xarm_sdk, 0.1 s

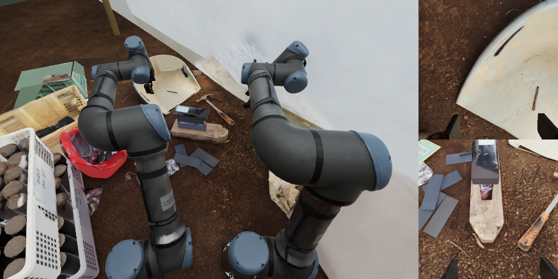R 615 -282 277, 13 48 -87, 96 -27 0, 88. L 851 193 203, 31 -2 -95, 95 -7 31, 85. Camera -106 -62 919, 62 -4 -79, -7 -100 0
right.set_servo_cartesian([614.9, -281.8, 277.2, 180.0, -30.0, 74.4])
right.set_gripper_position(850)
left.set_servo_cartesian([851.3, 193.3, 203.1, 162.2, -0.1, 86.0])
left.set_gripper_position(825)

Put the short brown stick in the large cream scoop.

right.set_servo_cartesian([614.9, -282.0, 277.4, 179.9, -30.1, 74.4])
left.set_servo_cartesian([814.5, 206.0, 229.9, 165.3, -0.2, 86.0])
left.set_gripper_position(850)
